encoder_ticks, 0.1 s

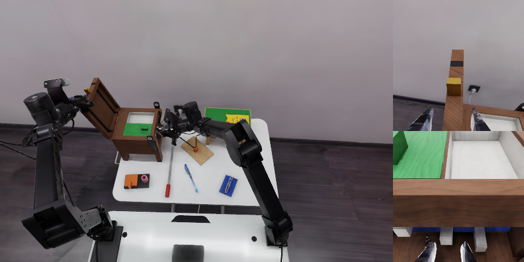R joints 36 140 99 6 -47 -28, 416 148 134, 2 92 -38, 100 -2 0, 22. L joints 26 65 63 -19 28 -2, 374 387 394, 94 -7 -34, 0 -98 20, 34. Camera -185 -49 1007, 57 4 -82, 3 -100 -2
2457,3639,3176,2119,1509,1730,22,2345,2786,2766,1837,2371,2023,34

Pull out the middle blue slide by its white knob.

2476,3674,3225,2111,1526,1747,23,2345,2786,2766,1837,2371,2023,34
